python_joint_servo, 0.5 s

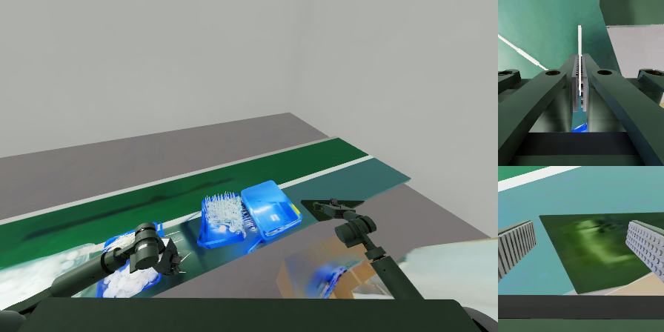R joints 112 -89 73 78 -8 -51 -157, 675 -410 99, 76 1 -66, -2 -100 -4, 85. L joints -97 -67 146 -116 -19 99 30, 366 326 20, -1 0 -100, -100 2 1, 2. Torso joints 246. Base. Camera 108 0 835, 78 0 -63, 0 -100 0
right.servo_j([1.951, -1.557, 1.271, 1.356, -0.143, -0.897, -2.741])
right.gripper.move(0.085)
left.servo_j([-1.692, -1.163, 2.550, -2.017, -0.334, 1.734, 0.532])
left.gripper.move(0.002)
torso.move(0.246)
base.move(0.000, 0.000, 0.000)

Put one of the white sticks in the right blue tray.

left.servo_j([-1.728, -1.204, 2.519, -2.020, -0.352, 1.798, 0.548])
left.gripper.move(0.000)
base.move(0.000, 0.000, -0.001)
